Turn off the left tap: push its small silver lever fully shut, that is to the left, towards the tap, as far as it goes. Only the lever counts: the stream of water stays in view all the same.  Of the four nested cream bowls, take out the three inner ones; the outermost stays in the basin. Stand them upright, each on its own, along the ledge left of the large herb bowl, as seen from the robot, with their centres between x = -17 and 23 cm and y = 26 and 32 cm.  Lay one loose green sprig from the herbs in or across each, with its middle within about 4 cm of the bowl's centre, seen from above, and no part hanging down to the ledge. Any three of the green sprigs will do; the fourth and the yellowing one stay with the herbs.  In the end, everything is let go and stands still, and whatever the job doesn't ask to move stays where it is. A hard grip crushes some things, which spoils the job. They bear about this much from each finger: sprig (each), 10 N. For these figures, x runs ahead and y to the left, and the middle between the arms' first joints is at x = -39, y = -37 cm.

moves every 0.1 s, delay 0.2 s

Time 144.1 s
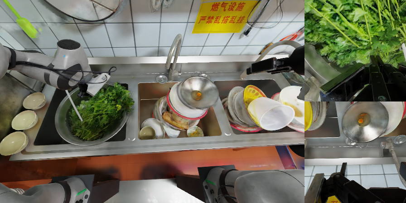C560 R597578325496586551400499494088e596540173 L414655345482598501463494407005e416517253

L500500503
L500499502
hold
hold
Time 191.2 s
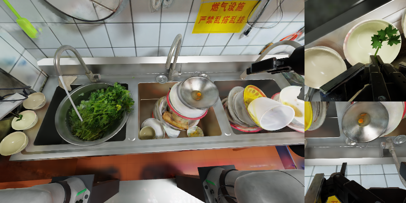C560 R597578325496586551400499494088e596540173 L327654311482598501463494407005e397515244

L499502498
hold
hold
hold
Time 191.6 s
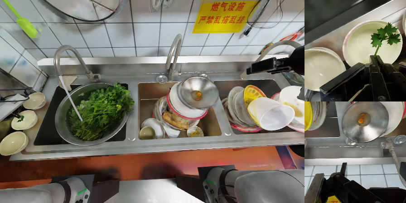C560 R597578325496586551400499494088e596540173 L327656311481598501463493408005e397516245

hold
hold
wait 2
L502500500500500500514
L502500500500500500512
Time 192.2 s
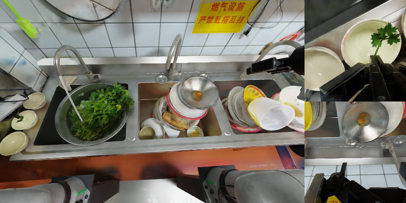C560 R597578325496586551400499494088e596540173 L326655311481598500463493407005e397516245

L502500500500500500511
hold
hold
hold
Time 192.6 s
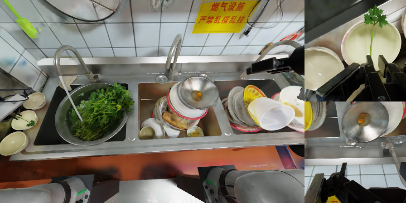C560 R597578325496586551400499494088e596540173 L326655311481598500463493407017e397516245

hold
hold
hold
hold
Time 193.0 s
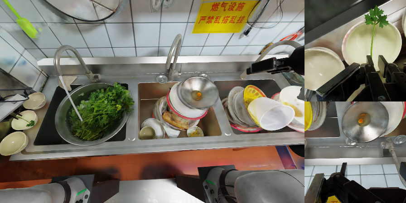C560 R597578325496586551400499494088e596540173 L326656311481598501462493408017e397516245

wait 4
L505498501500498501500
L511497502500496501500
L525493504500493501500
L537489506500491502500
L536487504500492501500
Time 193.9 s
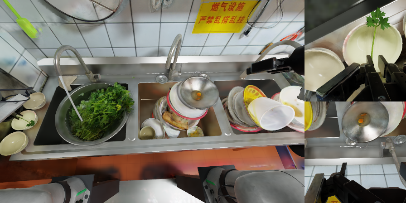C560 R597578325496586551400499494088e596540173 L328656311480598500466493406017e398515245

L541484504500491500500
L543482503501489500500
L547481502500488501500
L536483501500491501500
